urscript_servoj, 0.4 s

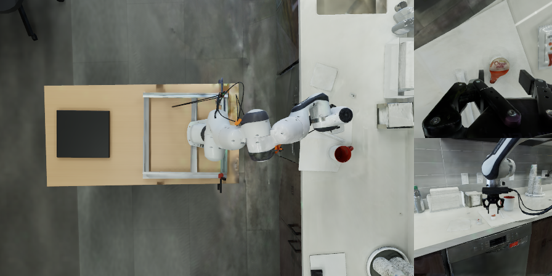R joints -5 15 16 -117 -6 134 43, 581 107 51, 0 1 -100, 49 87 0, 58. Camera -43 43 2008, 0 -3 -100, 100 2 0
servoj([-0.0865, 0.2639, 0.2754, -2.0463, -0.1131, 2.3351, 0.7578])
rq_move(86)

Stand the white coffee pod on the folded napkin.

servoj([-0.0798, 0.2921, 0.2756, -2.0665, -0.1320, 2.3816, 0.7794])
rq_move(85)
